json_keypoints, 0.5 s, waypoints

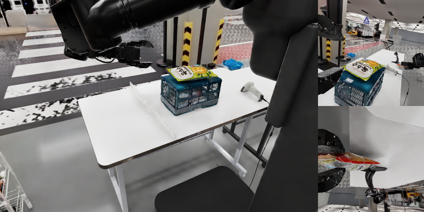R 185 -767 30, 27 -85 -45, 13 -43 90, 35. L 440 203 356, 25 -93 -27, -26 21 -94, 63. Camera -361 584 660, 74 -39 -55, -47 -88 1
{"right": {"points": [152.5, -665.0, 83.1, 181.4, -755.6, 5.0, 188.6, -779.1, 54.3]}, "left": {"points": [410.3, 314.3, 389.3, 429.4, 211.4, 317.5, 451.0, 194.2, 395.4]}}

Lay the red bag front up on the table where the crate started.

{"right": {"points": [153.2, -665.0, 83.4, 182.6, -757.0, 8.0, 189.0, -777.9, 51.9]}, "left": {"points": [410.4, 314.3, 389.4, 429.3, 211.4, 317.3, 451.3, 194.2, 395.9]}}
